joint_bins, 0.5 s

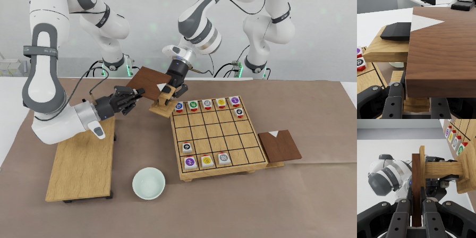R joints -20 28 19 -96 64 67 -35, 502 -175 270, -51 86 1, -1 0 -100, 13. L joints -33 4 -21 -123 119 154 -130, 477 -100 201, 83 -40 -38, -44 -90 0, 27. Camera 1052 -54 873, -59 1 -81, 0 100 2

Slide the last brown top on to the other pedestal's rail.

129 129 127 128 129 127 128 94 127 128 129 129 128 128 128 1
